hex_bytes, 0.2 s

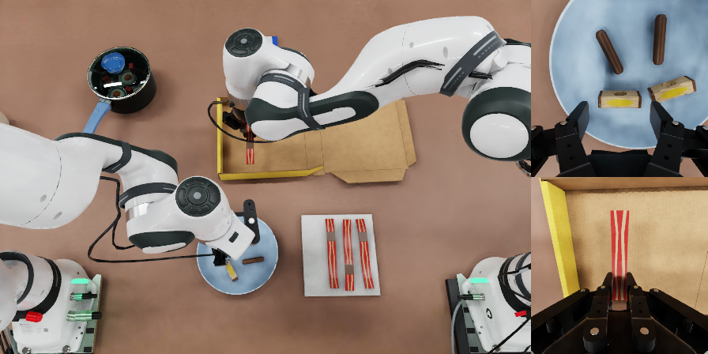R -54 965 503, -2 100 0, 100 2 2, 19. L -119 975 212, -1 100 0, 14 0 -99, 65. Camera 1032, -1 93 36, 100 1 0

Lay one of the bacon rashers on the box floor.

8038027EB80C7FC80AFEF800800800800800800428
